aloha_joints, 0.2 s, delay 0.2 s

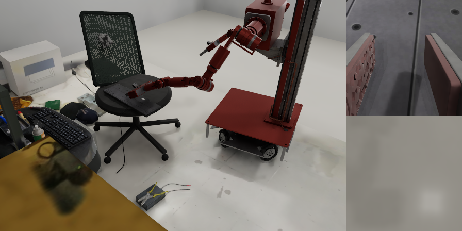R joints 112 -78 -85 -77 18 53 -9, 602 -399 464, 73 2 -68, 0 -100 -2, 94. L joints -113 -63 123 -58 -29 11 -9, 739 507 482, 85 -13 -51, -15 -99 1, 31. Torso joints 383. Base. Head 27 50. Camera -342 1899 1497, 39 -73 -56, -88 -47 0
[-1.971, -1.102, 2.141, -1.018, -0.501, 0.192, -0.162, 0.32, 1.946, -1.361, -1.486, -1.344, 0.306, 0.925, -0.159, 1.00, 0.383, 0.000, 0.000, 0.000, 0.470, 0.874]

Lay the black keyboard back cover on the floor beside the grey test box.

[-1.971, -1.104, 2.141, -1.009, -0.509, 0.188, -0.147, 0.32, 1.946, -1.361, -1.486, -1.341, 0.306, 0.925, -0.159, 1.00, 0.380, 0.000, 0.000, 0.000, 0.470, 0.875]
